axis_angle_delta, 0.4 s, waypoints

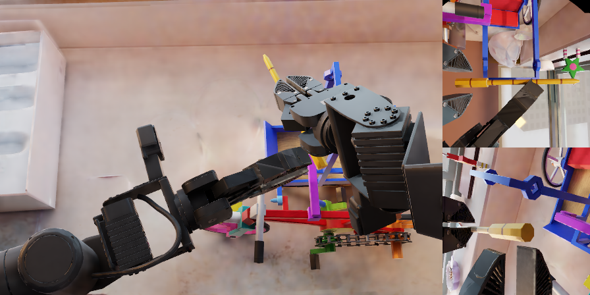R 450 -48 307, 65 29 -70, -41 91 0, 7. L 350 -65 295, 41 -91 -2, 0 -2 100, 33. Camera 159 0 909, 32 6 -94, 2 -100 -6

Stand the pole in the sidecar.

right position: 0.0 0.0 0.0; rotation: 0.41 0.74 0.54 0.1; gripper: 0.0
left position: 1.0 -1.9 0.0; rotation: -0.31 0.47 -0.83 0.2; gripper: 3.4
